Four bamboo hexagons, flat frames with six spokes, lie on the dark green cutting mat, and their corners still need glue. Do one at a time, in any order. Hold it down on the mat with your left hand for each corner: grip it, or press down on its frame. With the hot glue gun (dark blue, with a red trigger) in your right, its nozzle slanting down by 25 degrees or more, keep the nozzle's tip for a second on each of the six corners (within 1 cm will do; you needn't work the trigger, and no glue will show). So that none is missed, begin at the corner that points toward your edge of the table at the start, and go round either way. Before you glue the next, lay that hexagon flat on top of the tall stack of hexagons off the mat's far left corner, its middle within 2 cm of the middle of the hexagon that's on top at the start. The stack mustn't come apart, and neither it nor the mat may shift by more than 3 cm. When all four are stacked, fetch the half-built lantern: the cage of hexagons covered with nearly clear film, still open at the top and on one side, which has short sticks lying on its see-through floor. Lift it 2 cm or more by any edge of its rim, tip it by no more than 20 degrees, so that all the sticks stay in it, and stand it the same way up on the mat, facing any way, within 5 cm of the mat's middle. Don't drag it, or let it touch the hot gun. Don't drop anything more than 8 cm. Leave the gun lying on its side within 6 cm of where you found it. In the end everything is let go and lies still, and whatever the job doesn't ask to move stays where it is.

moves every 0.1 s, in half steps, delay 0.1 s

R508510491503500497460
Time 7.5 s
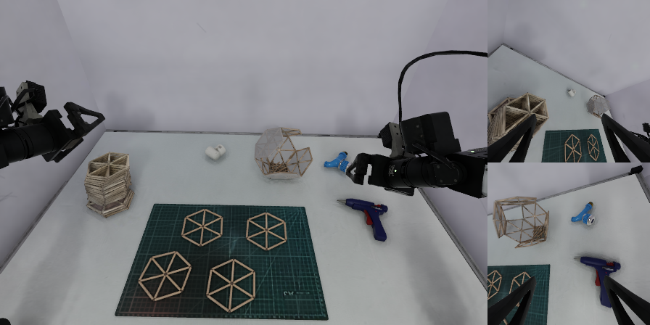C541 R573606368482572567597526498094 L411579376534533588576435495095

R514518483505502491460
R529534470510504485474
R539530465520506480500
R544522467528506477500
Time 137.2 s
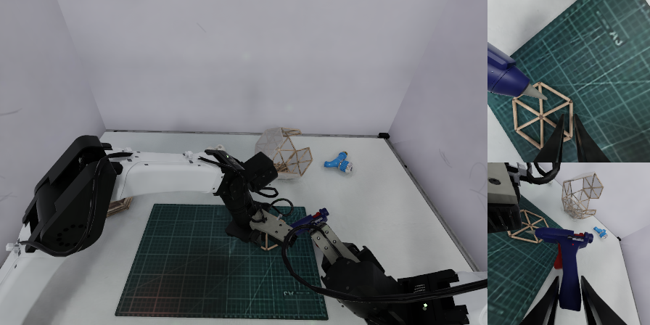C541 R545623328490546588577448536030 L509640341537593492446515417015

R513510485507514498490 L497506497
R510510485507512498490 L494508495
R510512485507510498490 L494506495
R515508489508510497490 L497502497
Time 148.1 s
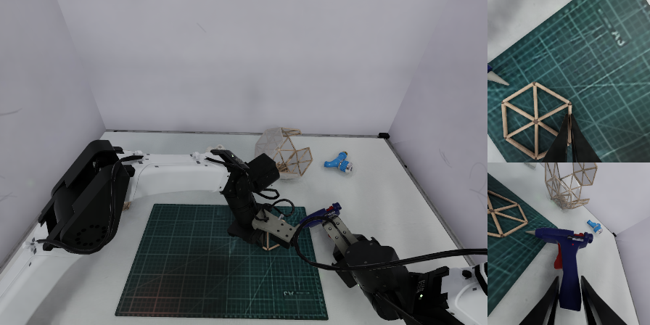C541 R557629342496544590577445530030 L510642341534593486446507416004

R477488530505484507490 L497506497
R476486527505486507490 L497506497
R477484523505488507490 L497506497
R479490518505490507490 L497506497
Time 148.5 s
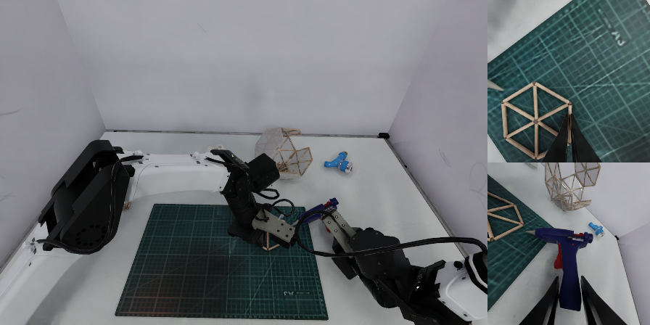C541 R557630345493544589576445533030 L510642341534593486446507416004

R479494518505490507490 L497506497
R479496518505490507490 L497506497
R480494514505490507490 L497506497
R481492510505490504490 L497506497
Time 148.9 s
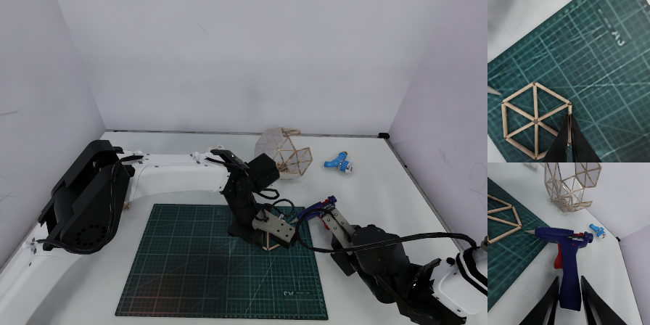C541 R557631347492543590577445534030 L510642341534593486446507416004

R482490506503492503490 L497506497
R482490503503492503490 L497506497
R483490504502492504490 L497506497
R485490502502492504490 L497506497
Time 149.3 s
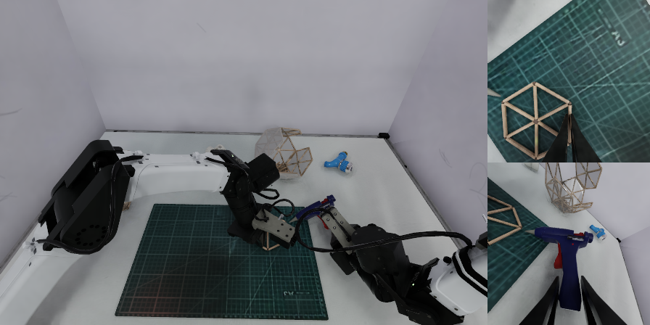C541 R557631347491543590576445534030 L510642341534593486446507416004

R485492502502494504490 L497506497
R486492501502494504490 L497506497
R489492501 L497506497
R490492502 L497506497
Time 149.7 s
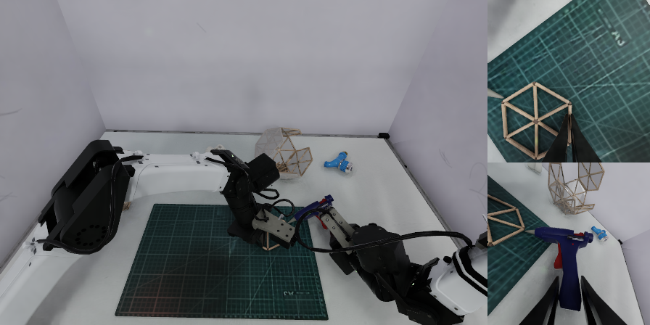C541 R556631347488543589575445537030 L510642341534593486446507416004

R495492503 L497506497
R495492503 L497506497
R495492503 L497506497
R495492503 L497506497
R495492503 L497506497
R496492502 L497506497
R496492502 L497506497
R497492503 L497506497
R497492503 L497506497
R497492503 L497506497
R497492503 L497506497
R497494503 L497506497
L497506497
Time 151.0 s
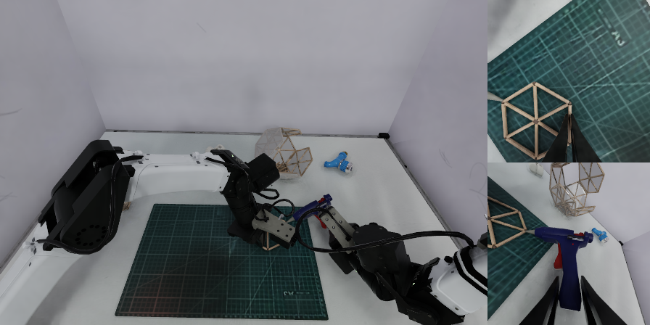C541 R555629348486542590576446537030 L510642341534593486446507416004

L497506497
R507506498 L497506497
R507506498 L497506497
R507506498 L497506497
R507506498 L497506497
R507506498 L497506497
R507506498 L497506497
R507506498 L497506497
R507506498 L497506497
R507506498 L497506497
R504506498 L497506497
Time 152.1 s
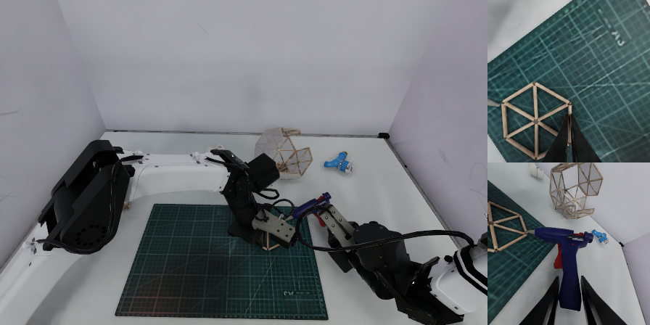C541 R554629348486542590576447536030 L510642341534593486446507416004

R504506498 L497506497
R504506498 L497506497
R504506498 L497506497
R503506497 L497506497
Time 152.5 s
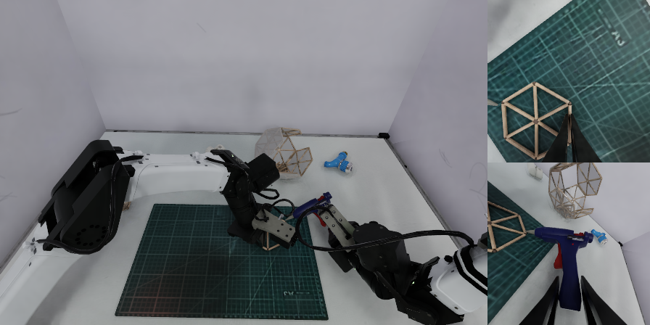C541 R555629348487542590576446536030 L510642341534593486446507416004

R503506497 L497506497
R504506498 L497506497
R504506498 L497506497
R501504498 L497506497
L497506497
L497506497
L497506497
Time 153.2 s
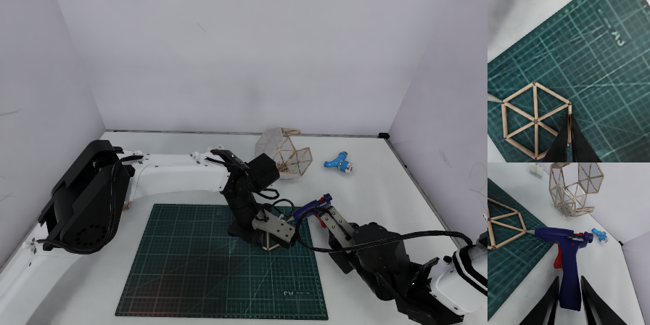C541 R555630348487543590576446536030 L510642341534593486446507416004

L497506497
L497506497
L497506497
L497506497
L497506497
L497506497
L497506497
L497506497
L497506497
L497506497
L497506497
L497506497
L497506497
R481488518500498500490 L497506497
R468478531500494500490 L497506497
R460474537500492500490 L497506497
R459482538500492500490 L497506497
R462500531497490497490 L497506497
R469512526495492496490 L497506497
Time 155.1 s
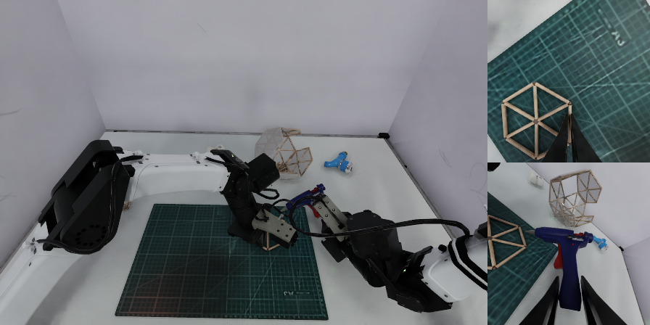C541 R550626353484541590576447537030 L510642341534593486446507416004

R472514523495492496490 L497506497
R474506520497494497490 L497506497
R474502520498494499490 L497506497
R479500518 L497506497
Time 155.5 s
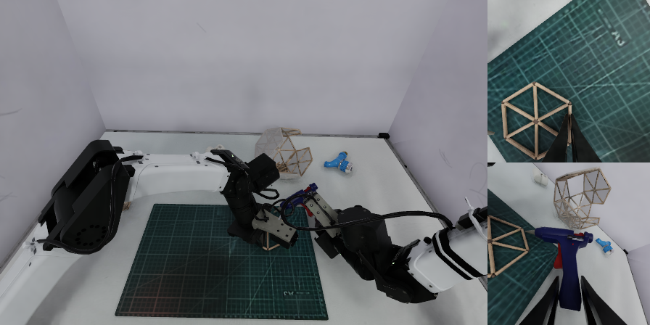C541 R547627356483542589575447540030 L510642341534593486446507416004

R481506515 L497506497
R485512514498494499490 L497506497
R483510514500494500490 L497506497
R485504514 L497506497
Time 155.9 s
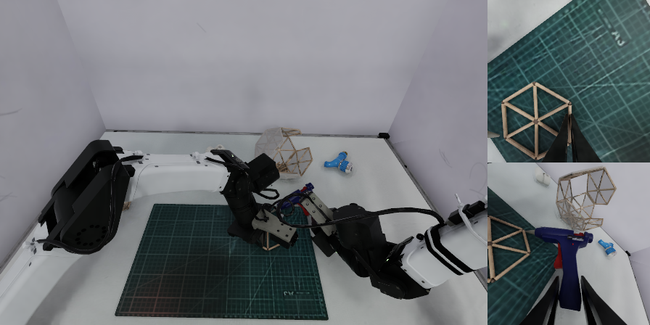C541 R546630357482544588573446542030 L510642341534593486446507416004

R485496511 L497506497
R484492510 L497506497
R485492508 L497506497
R485492508 L497506497
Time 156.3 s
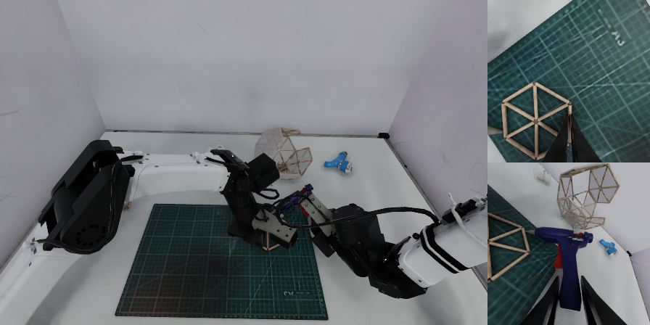C541 R546630357482544588573446542030 L510642341534593486446507416004

R485492508 L497506497
R486492507 L497506497
R490494505 L497506497
R495496503 L497506497
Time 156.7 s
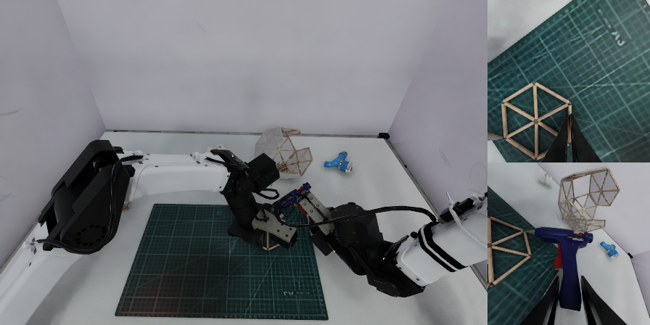C541 R544629358480543588573447543030 L510642341534593486446507416004

L497506497
L497506497
L497506497
L497506497
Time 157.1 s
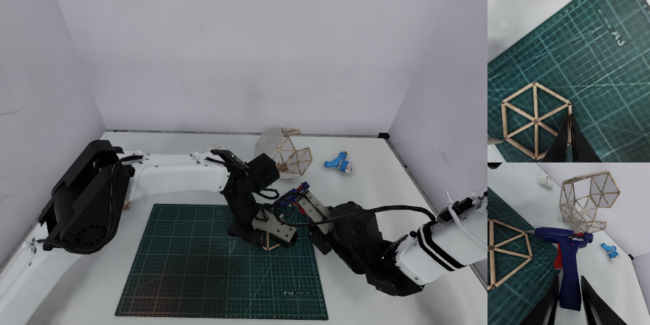C541 R543629358479543588573447543030 L510642341534593486446507416004

L497506497
L497506497
L497506497
L497506497
L497506497
L497506497
L497506497
R490490505501488498490 L497506497
R478480510503476500490 L497506497
R464482514503462500490 L497506497
R453482515503456503490 L497506497
R454484507505462504490 L497506497
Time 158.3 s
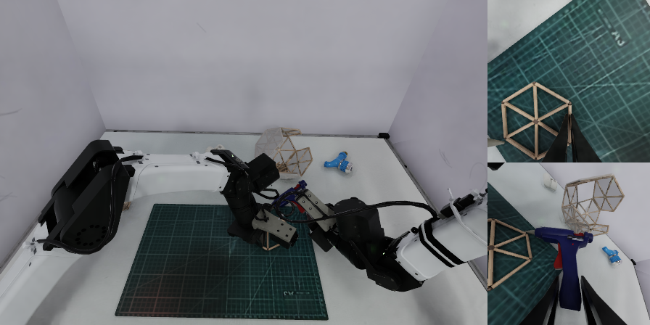C541 R542628361472543586568446549030 L510642341534593486446507416004

R455492503503464505490 L497506497
R459502499502466504490 L497506497
R463506500500470503490 L497506497
R466502502503472503490 L497506497
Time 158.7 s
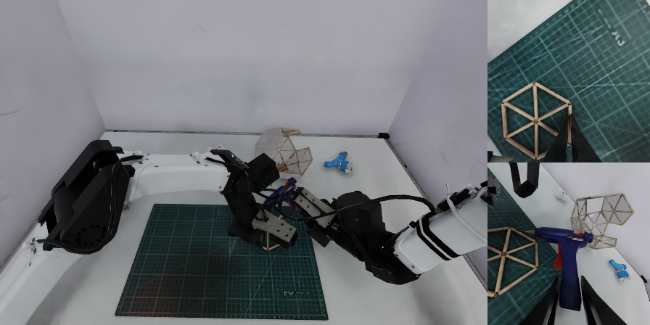C541 R538629362461543581562446558030 L510642341534593486446507416004

R467498501503474503490 L497506497
R470500501503478503490 L497506497
R474504499502480504490 L497506497
R477504499502482504490 L497506497
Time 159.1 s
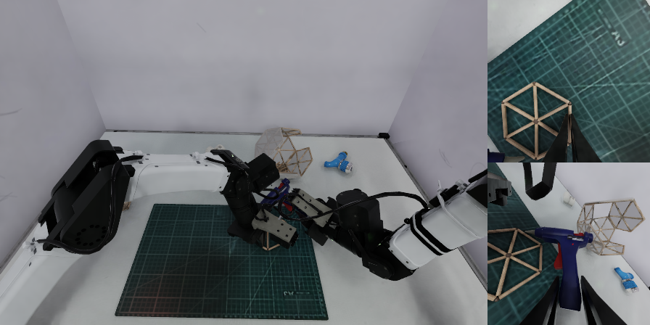C541 R535630363455542579557446562030 L510642341534593486446507416004

R483500496502486504490 L497506497
R487496497502490504490 L497506497
R487494494502490504490 L497506497
R488494495500492503490 L497506497
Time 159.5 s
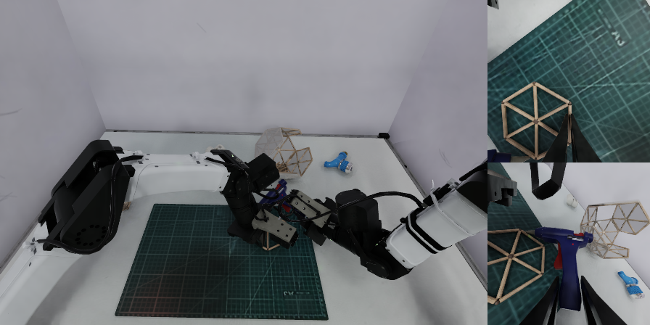C541 R534630363452541577556446563030 L510642341534593486446507416004

R488496495502492501490 L497506497
R493498496502494501490 L497506497
R494498498 L497506497
L497506497
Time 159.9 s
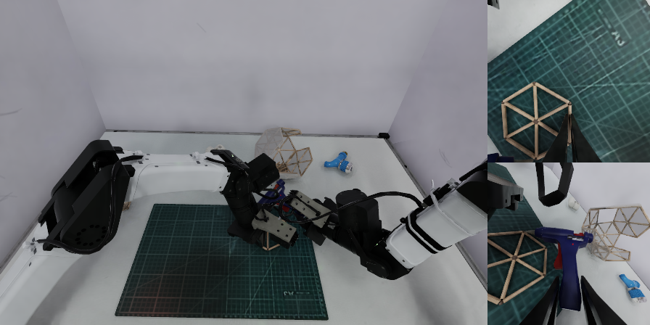C541 R533630363449540576554446565030 L510642341534593486446507416004

L497506497
L497506497
L497506497
L497506497
L497506497
L497506497
L497506497
L497506497
L497506497
L497506497
L497506497
L497506497
R498494499498486499490 L497506497
R496486502498472499490 L497506497
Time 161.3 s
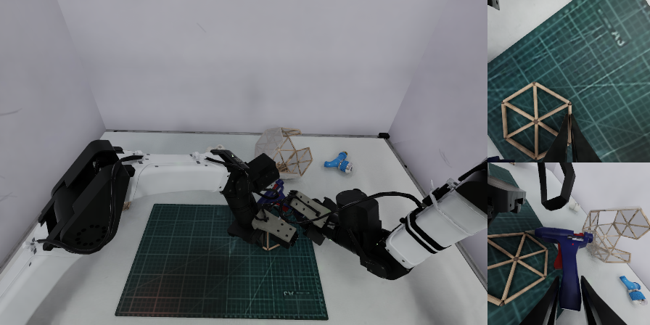C541 R532630362449540576554446565030 L510642341534593486446507416004

R493486502497460497490 L497506497
R484482500497454497490 L497506497
R471480493498448499490 L497506497
R464480487498442499490 L497506497
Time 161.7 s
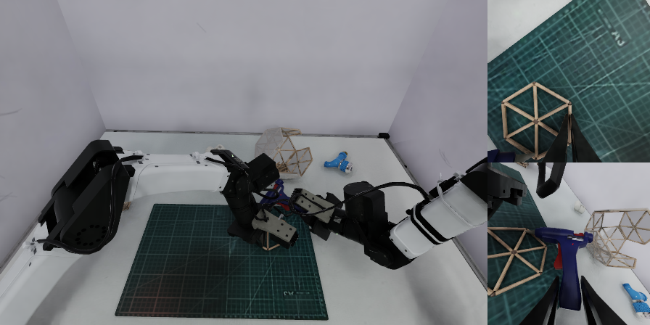C541 R533630365438542567543447573030 L510642341534593486446507416004

R463488481498444499490 L497506497
R467498480496448499490 L497506497
R471508475494454498490 L497506497
R477520475491462498490 L497506497
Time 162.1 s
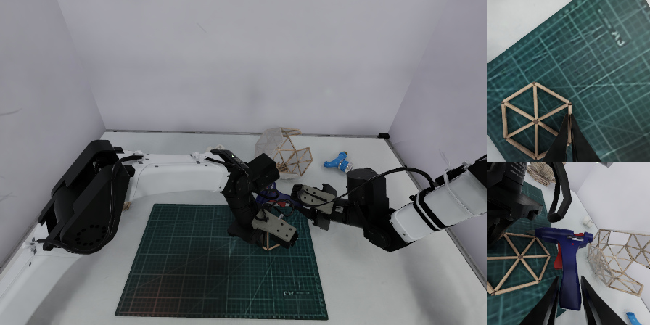C541 R529626366425540553527445579030 L510642341534593486446507416004

R484526476490470496490 L497506497
R489522480490480496490 L497506497
R492514482491486498490 L497506497
R495508485493490499490 L497506497
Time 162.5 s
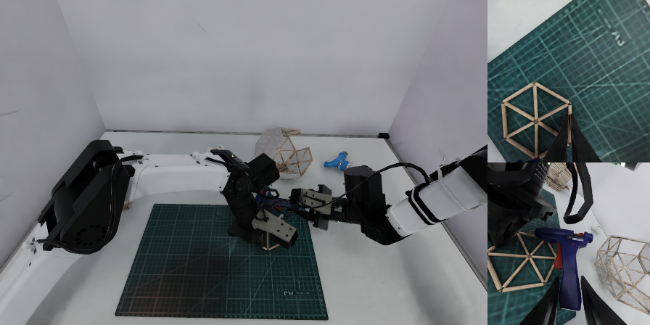C541 R528629364421541545518445582030 L510642341534593486446507416004

R495508488493492499490 L497506497
R496508489493492499490 L497506497
R496508489493494499490 L497506497
R498508490493494499490 L497506497
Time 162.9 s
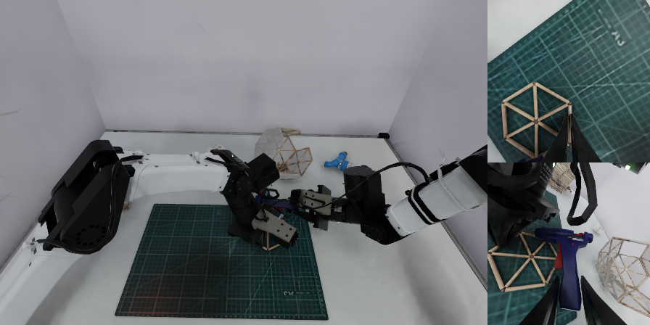C541 R527629363420542543517446582030 L510642341534593486446507416004

R499506492493496499490 L497506497
R501504496 L497506497
L497506497
L497506497
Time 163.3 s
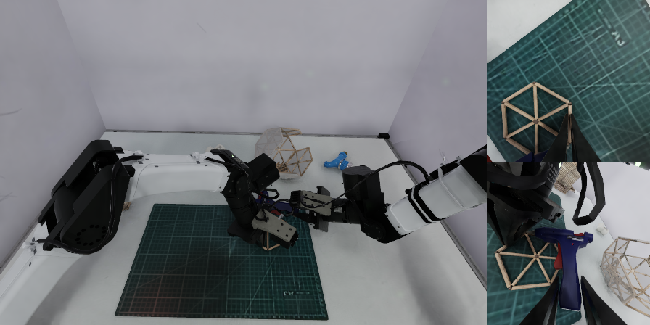C541 R527630362419543540515449585030 L510642341534593486446507416004

L497506497
L497506497
L497506497
R499496502 L497506497
R499496502 L497506497
R499496502 L497506497
L497506497
L497506497
L497506497
L497506497
R513492503 L497506497
R527488505 L497506497
R554478508502502501490 L497506497
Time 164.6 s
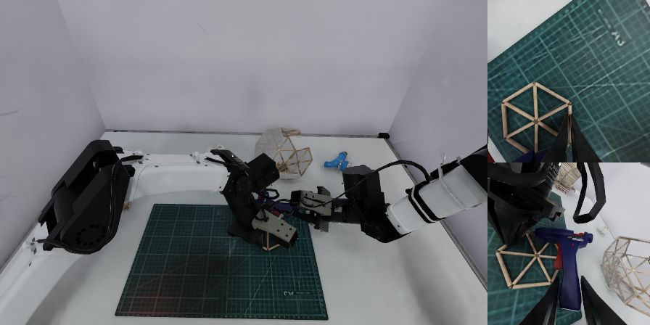C541 R528630363420544541515449585030 L510642341534593486446507416004

R573468505 L497506497
R582458494500506503490 L497506497
R582460479496508505490 L497506497
R578472462489514506490 L497506497
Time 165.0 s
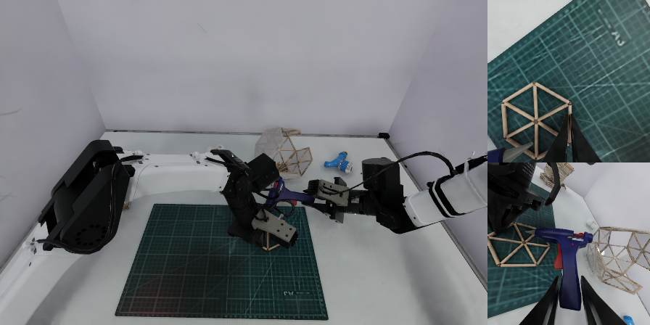C541 R541623367422541547521446582030 L510642341534593486446507416004

R576480455485518508490 L497506497
R575486457482528511490 L497506497
R575488459478536516490 L497506497
R566498467477544517490 L497490497
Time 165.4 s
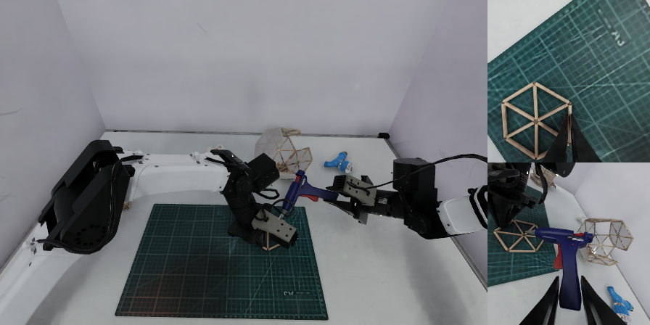C541 R553618363426539555533450580030 L510642341534593486446507416004

R559506477476550519490 L497474497
R552514486477554520490 L493446499500498503500
R551514494480558520490 L489420501502496501500
R551512496483560520490 L477400509503486500500
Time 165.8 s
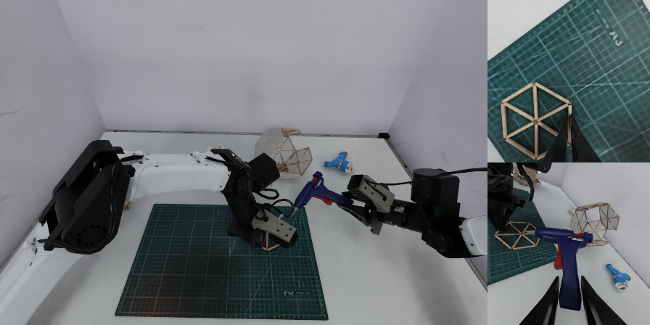C541 R560619360436541565553461576030 L508641340531594483446502416004

R549506498486562519490 L472384523507476495500
R549504498489562519490 L457374537509462492500
R548504497489562519490 L447364546512452489500
R551506496489562519490 L437370548515446489500
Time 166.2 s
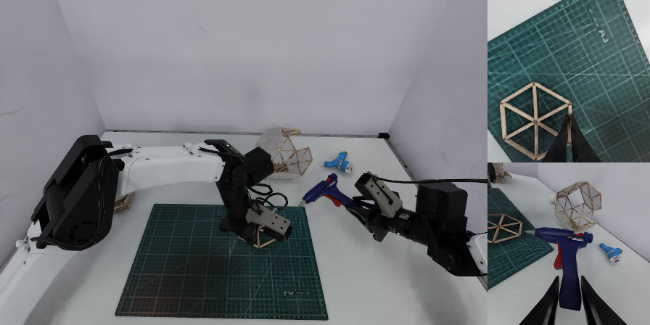C541 R566621359452542577573471562030 L501634341529594483457497410004

R554506496487564521490 L438380550515444489500
R555506495487564521490 L440390551516444490500
R558510492486566519490 L443396554518444489500
R559518487484566518490 L441396555518442489500
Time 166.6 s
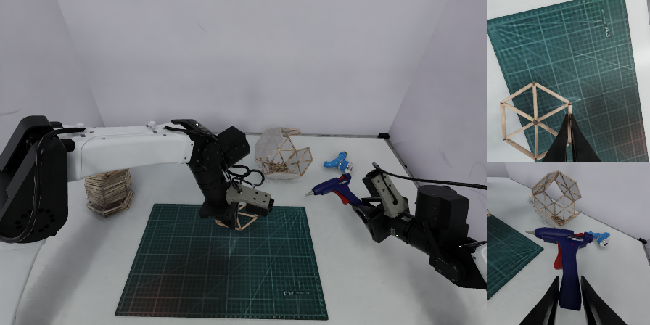C541 R571620359468543584588481543030 L489625345531595490481495402004

R561526484483566517490 L439396555518442489500
R564530481480566517490 L439392555520442489500
R568530480480568517490 L436394553519442490500
R571540479483566517490 L433398550518442492500
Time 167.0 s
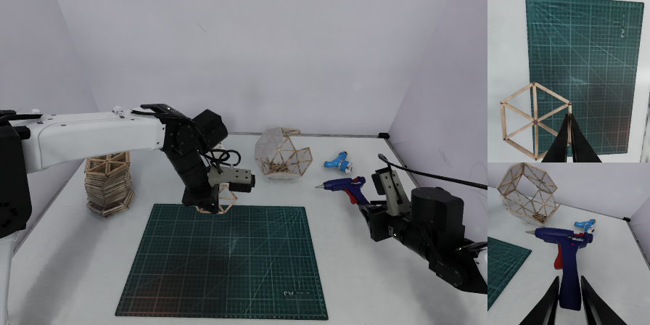C541 R576622358486548586597491521030 L479618350532595498507496400004

R573546484485564514490 L431398549518442492500
R567558487491550511490 L431406543515446495500
R558568485493538505490 L436412537515452495500
R548564484497526503490 L446418532517458496500
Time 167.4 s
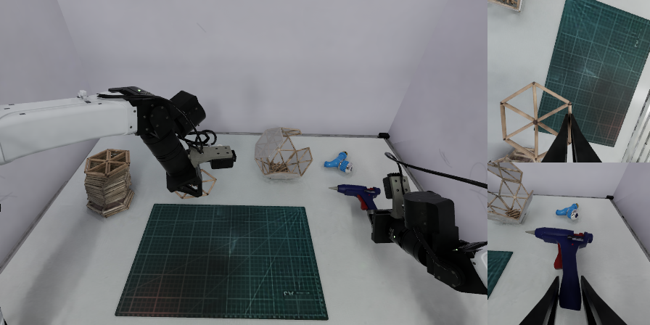C541 R583630356500555583600497502030 L469610356531595506532496405004

R542536489504522501490 L465426525518470494500
R533506499510518501490 L470428522518474494500
R523488504513514501490 L473428522519478493500
R521490500510514501490 L473426525521478494500
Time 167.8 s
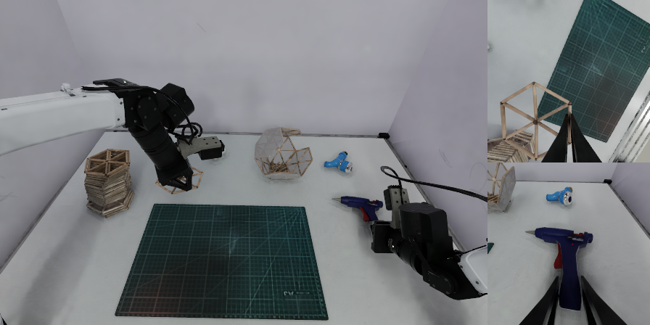C541 R585635355503556583600498498030 L464609357529595508543495410004

R522498496507514498490 L475424526521480494500
R524502494504514498490 L479424524522482493500
R522504493503512497490 L482424524522482493500
R515504495500508497490 L482420527525482493500
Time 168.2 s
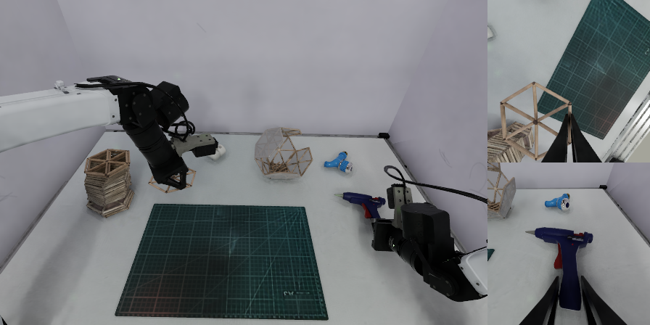C541 R587634355506554584600498494030 L461608358527596509549494413004

R510504495 L482418527525484493500
R504502498 L488418526526488491500
L492420527526490491500
L496424526526492491500
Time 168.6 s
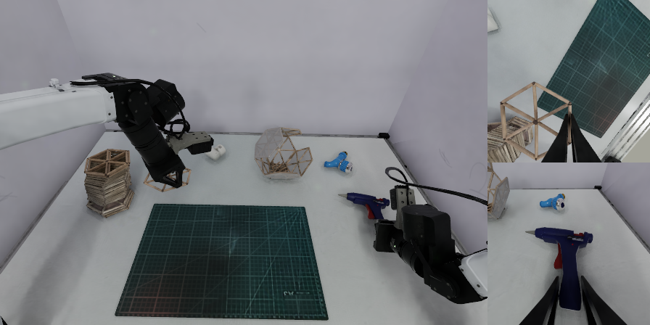C541 R588634355508553584600497492030 L459607358526596509553494415004

L497424524528494492500
L497426524528494492500
L499426523528494492500
L500430521526496491500
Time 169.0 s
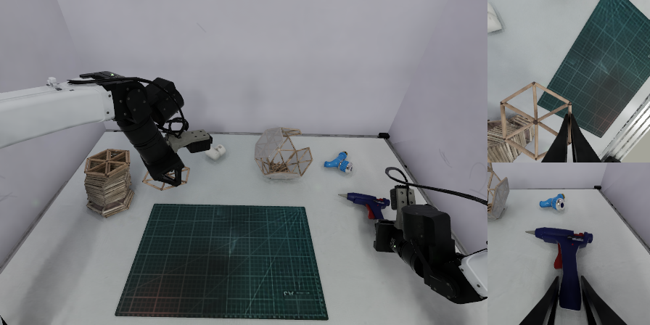C541 R588634355508553584600497492030 L459605359525596512554497416004

L503446518521498491500
L504472514512498495500
L503498508
L503512505
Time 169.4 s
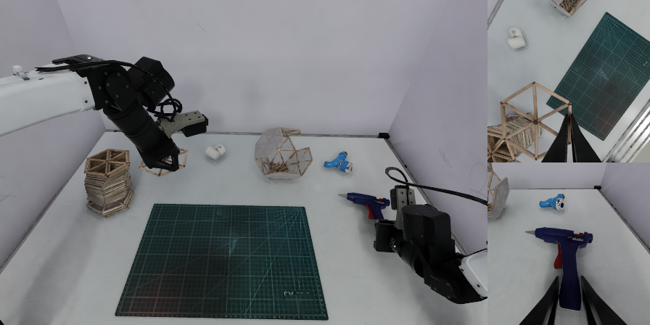C541 R588634355508553584600497492030 L459596361529593523555503417004

L502514501
L501514498
L501514498
L500514497
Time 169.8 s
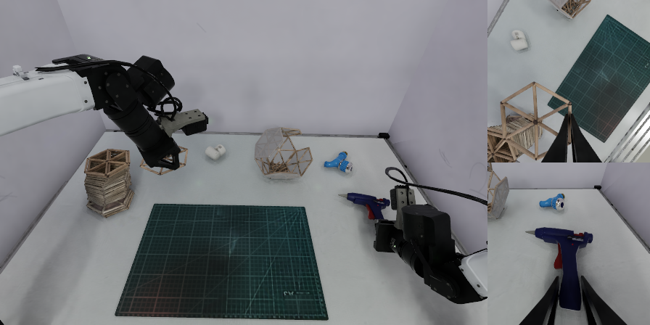C541 R588634355508554584600497492030 L459596362529593523556503417004

L500514497
L500514497
L500512497
L500508497
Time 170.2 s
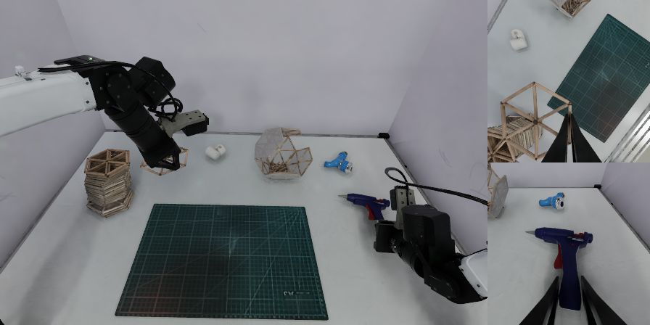C541 R588635355508554584600497492030 L459597362529593523556503417004

L500506497
L500504497
L498504496
L500504497
L500502497
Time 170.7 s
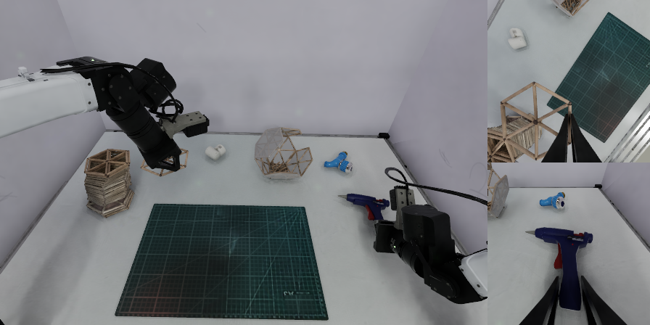C541 R588635355508554584600497492030 L459598362528593522556503417004

hold
hold
R500512500 L486500504
R500524500504500501490 L474500509500496500500
R500528500 L449500516500490500500
